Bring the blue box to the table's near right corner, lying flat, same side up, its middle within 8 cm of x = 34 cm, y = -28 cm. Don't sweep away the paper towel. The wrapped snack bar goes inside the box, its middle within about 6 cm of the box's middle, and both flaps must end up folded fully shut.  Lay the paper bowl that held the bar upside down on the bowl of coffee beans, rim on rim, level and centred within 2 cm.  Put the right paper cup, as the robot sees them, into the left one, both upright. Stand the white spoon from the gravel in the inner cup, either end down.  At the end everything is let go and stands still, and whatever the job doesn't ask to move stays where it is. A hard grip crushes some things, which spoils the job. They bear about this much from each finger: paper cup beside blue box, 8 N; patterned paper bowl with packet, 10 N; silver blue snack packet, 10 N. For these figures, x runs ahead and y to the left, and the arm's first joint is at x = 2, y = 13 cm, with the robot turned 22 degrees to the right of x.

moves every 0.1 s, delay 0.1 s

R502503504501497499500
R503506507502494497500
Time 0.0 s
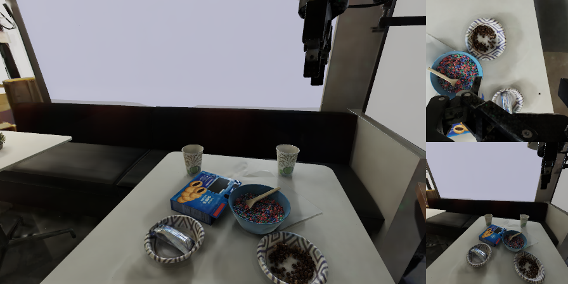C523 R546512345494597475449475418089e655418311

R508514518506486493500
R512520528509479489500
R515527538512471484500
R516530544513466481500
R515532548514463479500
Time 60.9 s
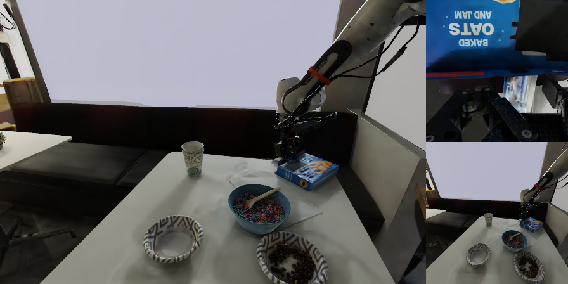C523 R582609453509599489418501443058e628465389

R498501500
R498501500
R498501500
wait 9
R498496503
R496490505
R488486516
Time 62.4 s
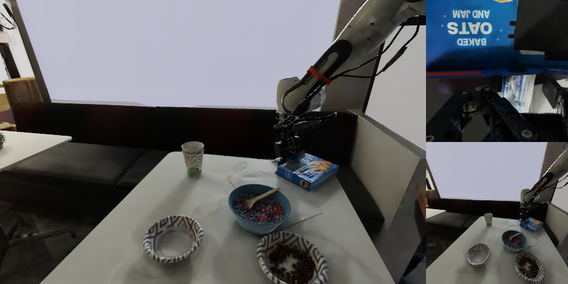C523 R581608453508599489418501443058e628465389

R482482526
R475486536500499500486
R470494542500499501486
R468505542500498502474
R468512540500497502484
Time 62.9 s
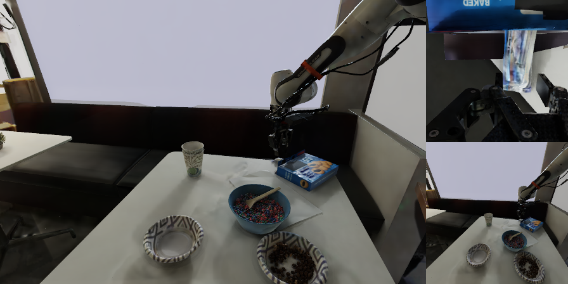C523 R575602463508599492418502443045e626468390

R474523530499497502475
R480529522499497501484
R490527509498498501491
R498521500
R506512492
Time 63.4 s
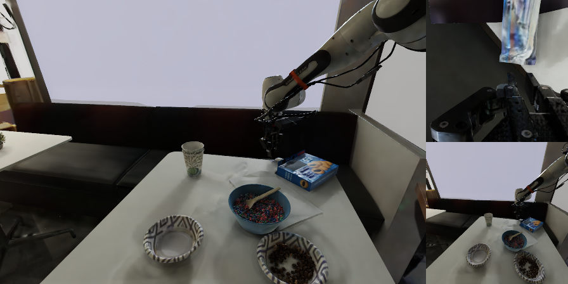C523 R568609471506599492418500443018e622480393

R510504487500497500500
R515499482501497500500
R520497476501497500500
R525496469500497499500
R528496465500497498500
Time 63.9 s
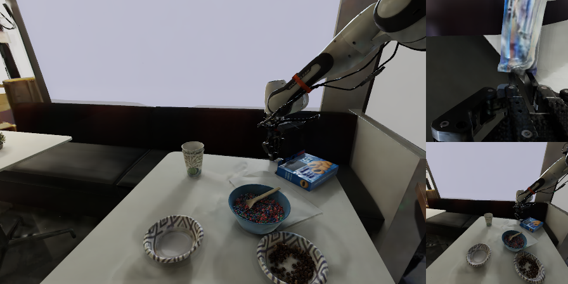C523 R570612467505600491418499443017e624479393

R528496465499498498500e504464488
R528496465499498497500
R526496467497499496500
R522495470495499495500
R518495476494500495500
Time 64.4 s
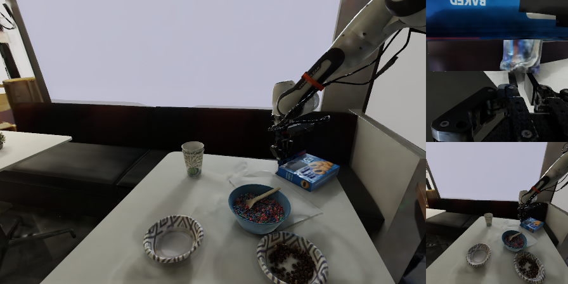C523 R577612458507599490419500441017e627471391

R516495479493501495500
R513496484495501496500
R510496488496500497500
R508496490497500498500
R507496490497500498500
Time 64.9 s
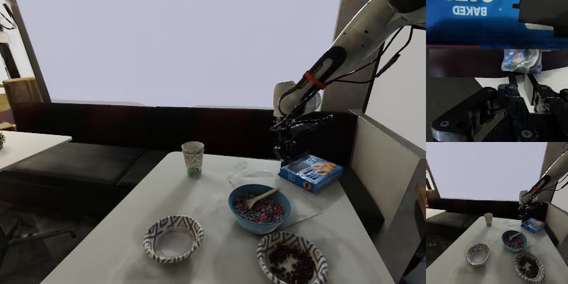C523 R580612454510599487419500441017e627469391

R507496491497500498500
R507496491497500498500
R505496493
R502496495
R500496498
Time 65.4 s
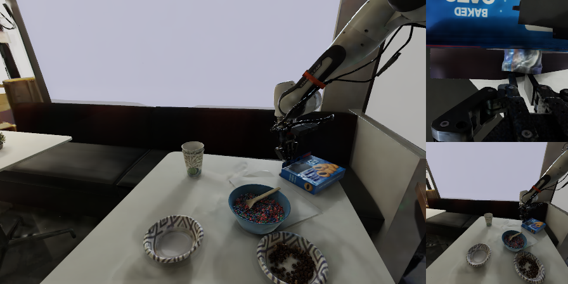C523 R582612452511598484419500442017e626468390

R499497500
R499497502
R499498503
R500499502
hold
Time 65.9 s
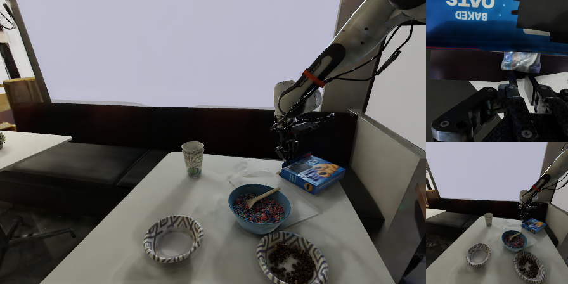C523 R582611452512598484420500441017e625467389

hold
hold
R501500499499502499500
R503500497497504498500
R506499492495505497500
R508498490494505496500
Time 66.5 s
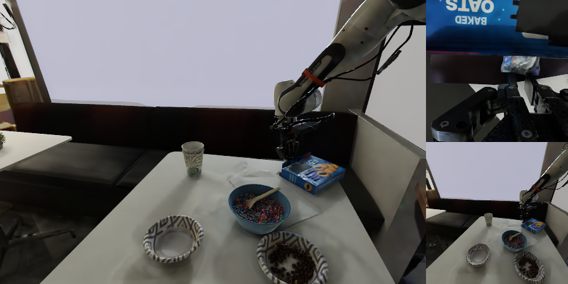C523 R583611450513598482419500442017e625467389

R508498490495504496500
R507499491496503496500
R504499495498503497500
R502500498
hold
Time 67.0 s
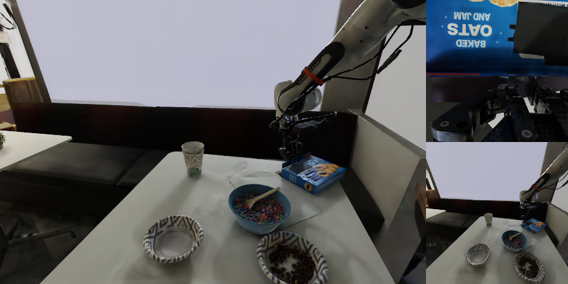C523 R586610446516596476418499443017e625467389

hold
hold
R497499506502502500500
R494497511503502501500
R496494524503501501495
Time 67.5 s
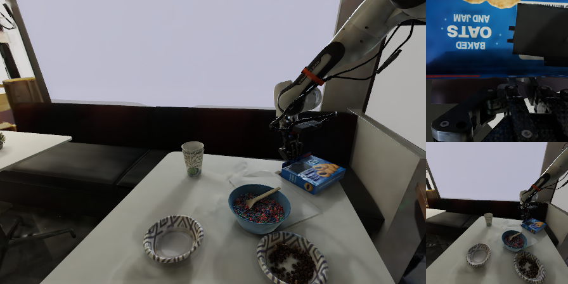C523 R586610446516596476417500444017e625467389

R497491535503501502495
R508491546500500500487
R517494553497500499490
R525504552495499499491
R529514549494499499500
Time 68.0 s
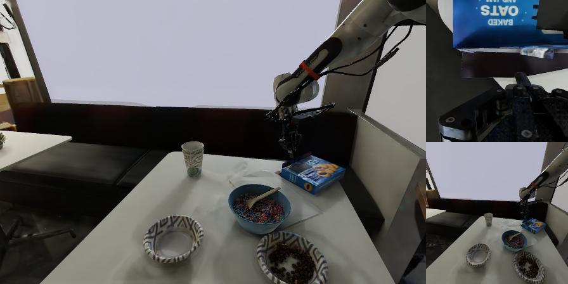C523 R589603458518596477417502445002e626469390

R526528538495499500500
R521537530496500500500
R511542519
R505544511
R504533502
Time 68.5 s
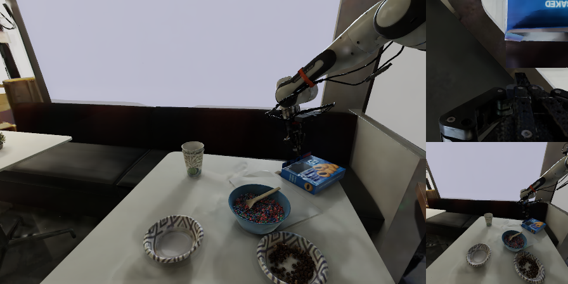C523 R598609469520594472416501445000e627482394

R506521497
R507510496
R508503495
R509498494502498502500
R510493494
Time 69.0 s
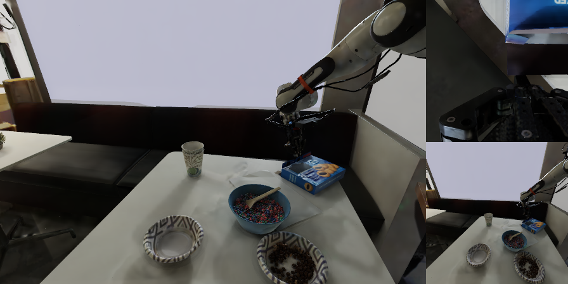C523 R600614466520593470416500446000e627485395

R510489493
R509488492e505475495
R509488490e505475494
R509490488
R510492487
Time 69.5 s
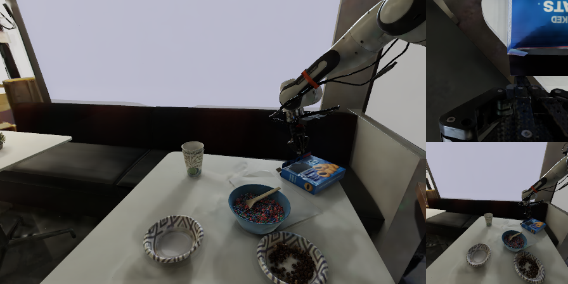C523 R602609464520593470416501446000e628478394

R510494486
R510496486
R509498487
R507500491
R504501495
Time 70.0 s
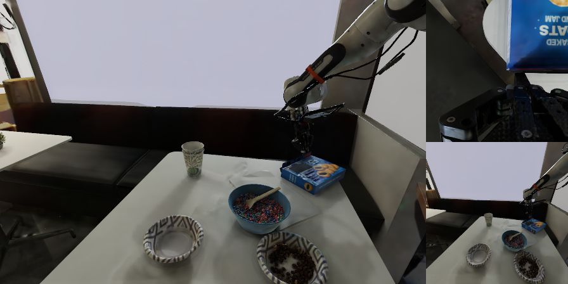C523 R605606460521593470416501445000e630472392

R502502497
R501503499
R501504500
R501504500
R501503500
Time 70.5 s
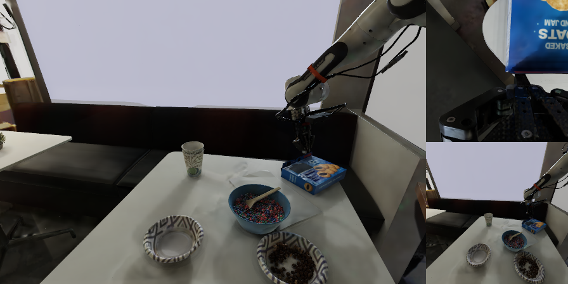C523 R605606459520594471417501445000e630470392

hold
hold
hold
hold
hold
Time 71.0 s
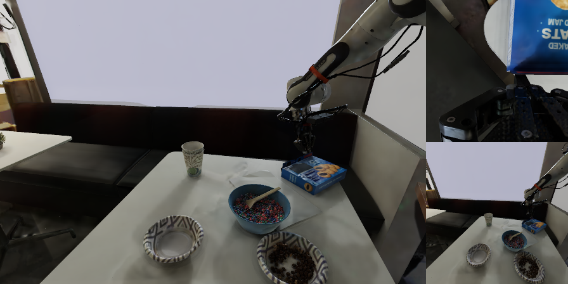C523 R606607459519594472417500444000e631470392

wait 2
R498495503500501500500
R497490506500503500500
R495477508499503500500
R495465510
R500463502
R504465493
R513478478
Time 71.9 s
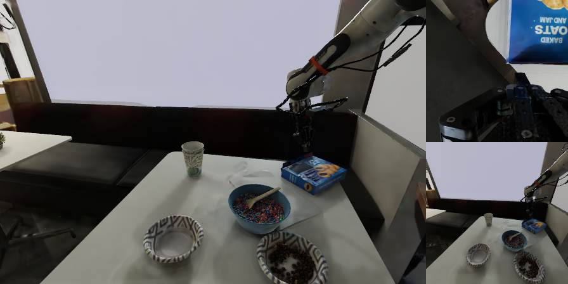C523 R605598462518594472416500446000e631466390

R520489464
R519503465
R515513472
R504514489
R495512504
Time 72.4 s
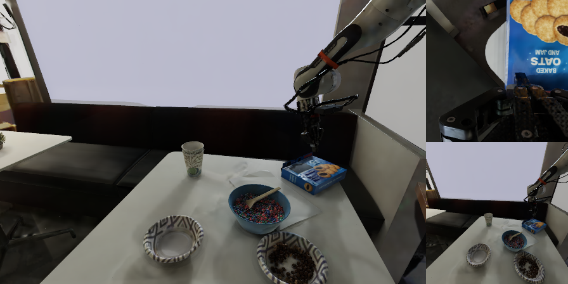C523 R610597453518594470415499447000e634459387

R489508517
R485509525
R484514527
R486519524
R489523520
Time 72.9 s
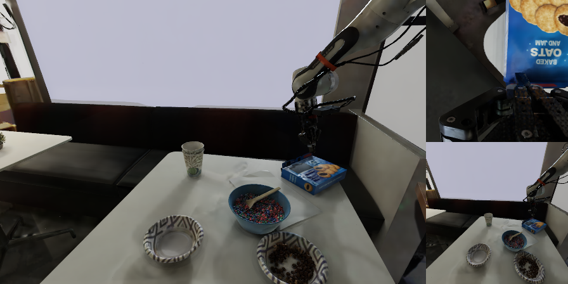C523 R608597456517594472416499446000e633460388

R492524517
R495525513
R497524510
R501521506
R503519503
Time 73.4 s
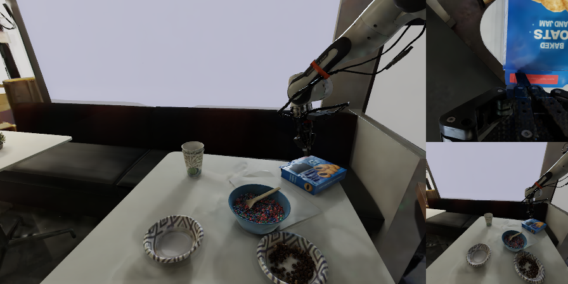C523 R605604459516594471415498447000e632468391

R505515501
R507513500
R506511502
R505509502e494506501
R504508503e494506501
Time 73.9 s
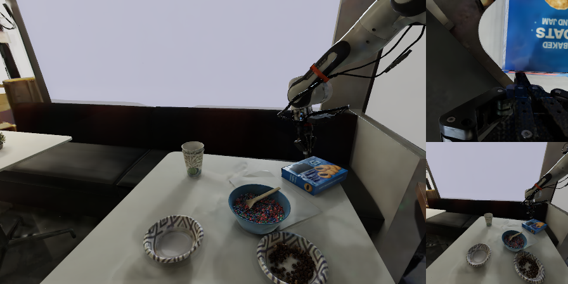C523 R606607458516594470415498447000e632469392

R503508503
R501507503
R501507503
R500506503
R499505503
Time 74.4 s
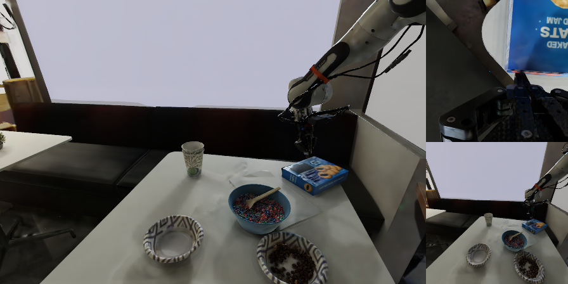C523 R607608458518594471416499446000e631470391

R499504503
R499502503
R499501503
R499500503
R500499501
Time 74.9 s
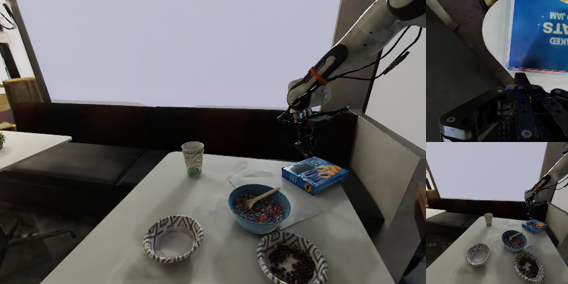C523 R607609458518594471416500446000e630471392

hold
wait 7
R498496503500502500500
R495492507500503500500
R484474503504498502500
R475457497508493505500
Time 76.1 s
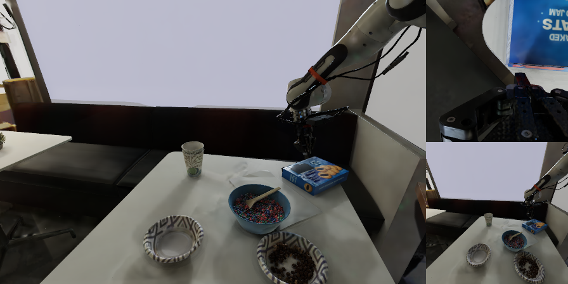C523 R606608460518594471415500447000e630470391

R462447478510485507514
R457441459511478508505
R455445439509473506508
R457452428508471505500
R458458423508469504512
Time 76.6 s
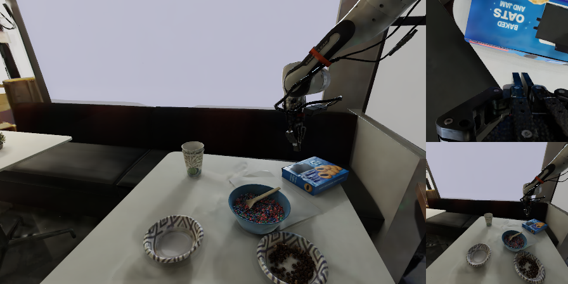C523 R588593452512598482427496432009e629455383

R460462424508469504507
R461467426507467504511
R462470428507466505505
R463475431507464506500e493463452
R464480432506462506500e493468455
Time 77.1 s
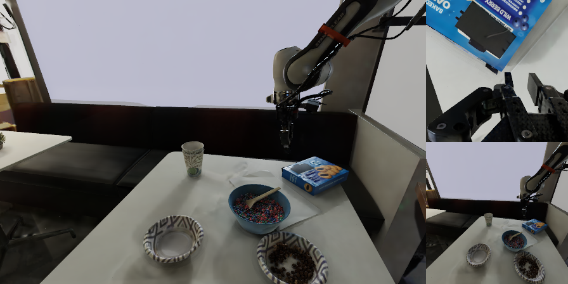C523 R568582425509599491458495409025e625439369

R465485433506460506500
R463489433505459507500
R466492438504461507500
R468494443504463506500
R476497453505471505500
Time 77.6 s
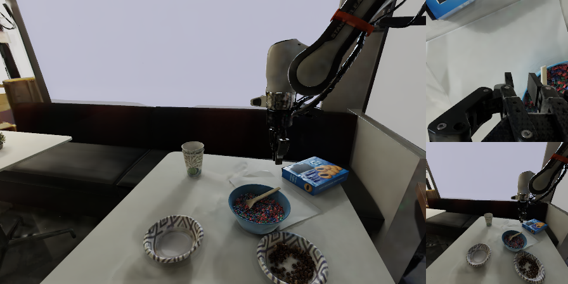C523 R552579400504600496505495400024e621433359

R481499460505479504500
R489500471504487503500
R493499480504492502500
R497497490504495502500
R499496496504497502500
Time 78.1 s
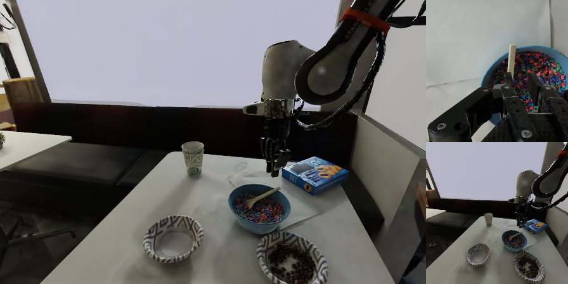C523 R545581386501600496525496403024e619432356

R500495499504498502500
R501495500504498502500
R501495500504498501500
R501495500504498501500
R501495500503499501500
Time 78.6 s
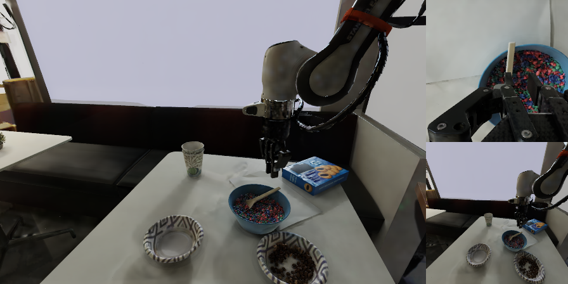C523 R544581386501600497527497404024e619432356

R501495499
R501496499
R501498499
hold
hold
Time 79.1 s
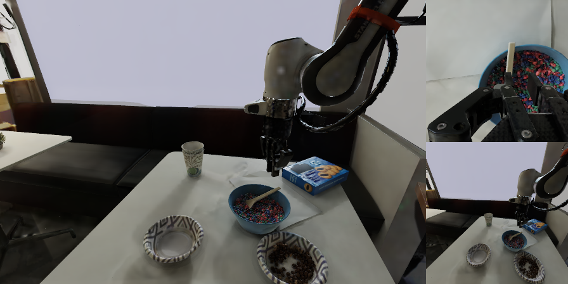C523 R545579385500600500528500404024e619431354

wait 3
R498501500
R498501500
R499501500
hold
R498507500
R497512500
R495525500
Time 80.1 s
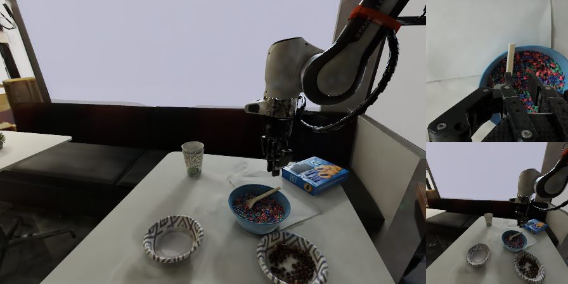C523 R545580385500600500527500404024e619431354

R494537501
R493544502
R491547502
R491542503
R492537504
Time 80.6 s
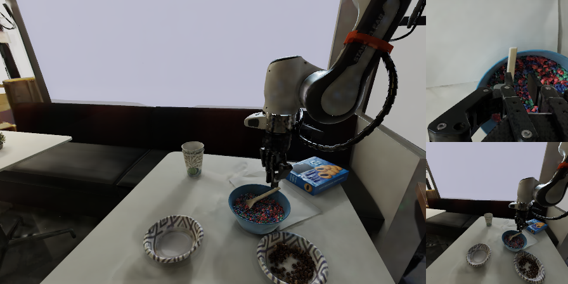C523 R545590384500600500528500404024e615437361

R493529505
R495523506
R496515506
R496510505
R497507505
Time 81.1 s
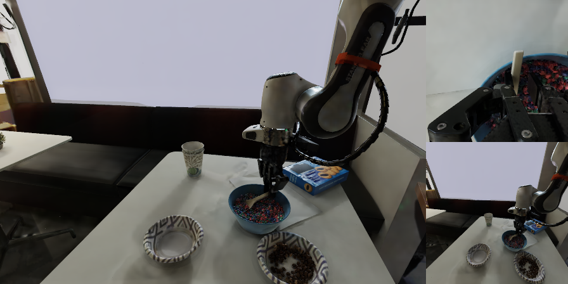C523 R544599384499600499527499404024e611443365

R497505505
R498505504502500499476
R498505504502500499476
R498505503501500499480
R499504502500500500489
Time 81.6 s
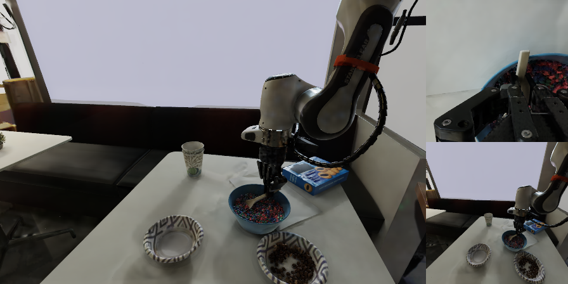C523 R543599385500600500527500404011e610443365

R500503501500500500490
R500503501500500500490
R500503501
R500503501
R500503501
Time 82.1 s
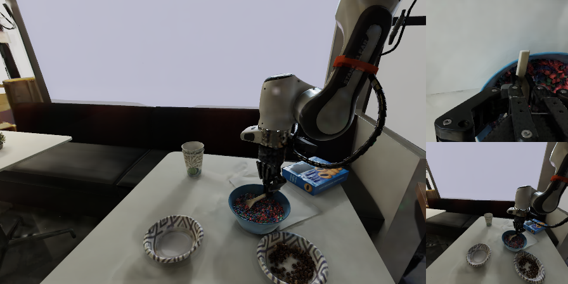C523 R543599385500600500528500404010e609443365

R500503501
R500503501
R500503501
R500503501
R500503501
R500503501
R500503501
R500503501
R500503501
R501503501
R501503501
R501503501
R501503501
R501503501
R501498501
R502493501
R504482501
R505472502500500499490
R505452503501500495490
R506434504502499490490
R497425512506491486490
R488423518508484484490
R474429527510477482490
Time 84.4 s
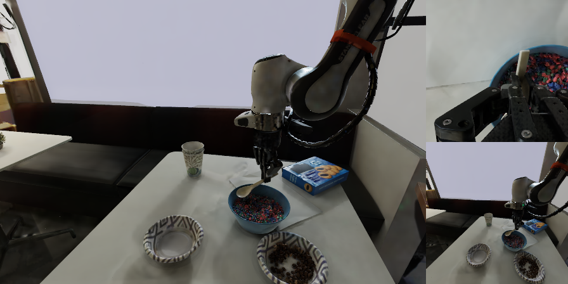C523 R541585390508600505530502405010e612438360

R463437533510472481490
R455443539511469481490
R451448543511468480490
R449454546510467480490
R448459547510467480490
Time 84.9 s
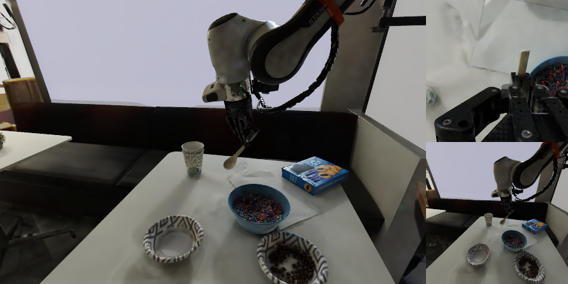C523 R525562405523593529562509422010e606437354

R447467548511467482490
R447473548513467483490
R448481547514466485490e470526500
R448486547515465487490e474524499
R448491546516464489490
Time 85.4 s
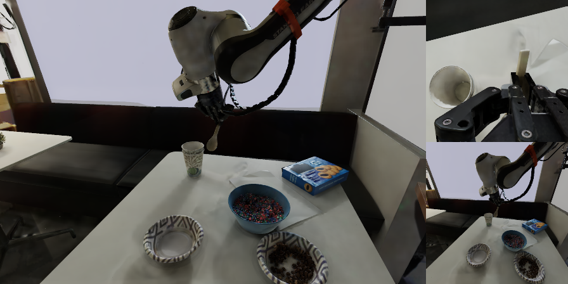C523 R505551424521579557590508457010e595447356

R447495546517463491490
R451498543516465492490
R455500540515467493490
R462500533513472494490
R468498528511477495490
